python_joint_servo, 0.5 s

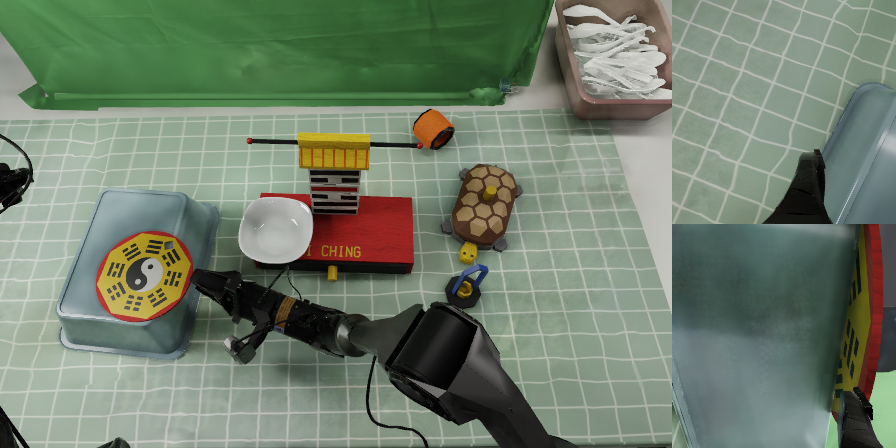R joints 55 131 -64 -16 -62 -85, 275 198 104, 36 93 0, -2 1 100, 30. L joints 26 82 -80 -1 58 -1, 345 457 263, 52 24 -82, 41 -91 0, 49. Camera 6 -30 848, 45 2 -89, 2 -100 -2
right.servo_j([0.958, 2.283, -1.120, -0.284, -1.079, -1.480])
right.gripper.move(0.030)
left.servo_j([0.450, 1.427, -1.402, -0.021, 1.013, -0.018])
left.gripper.move(0.049)

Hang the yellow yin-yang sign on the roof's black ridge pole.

right.servo_j([0.970, 2.332, -1.246, -0.289, -0.988, -1.440])
right.gripper.move(0.029)
left.gripper.move(0.050)
